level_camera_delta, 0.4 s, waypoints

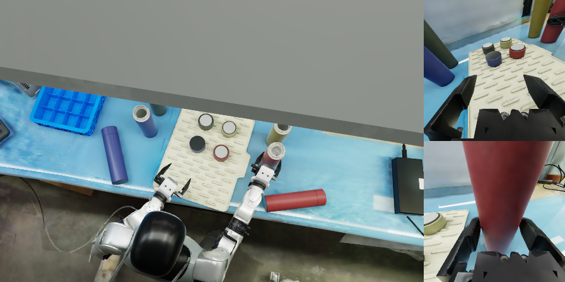R 219 1246 318, 44 16 88, 89 2 -45, 62. L -114 1253 263, 52 29 80, 79 19 -58, 84. Camera 1328, 0 96 29, 100 0 0

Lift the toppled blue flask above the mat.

R500505500497500501460 L390484437509464486500
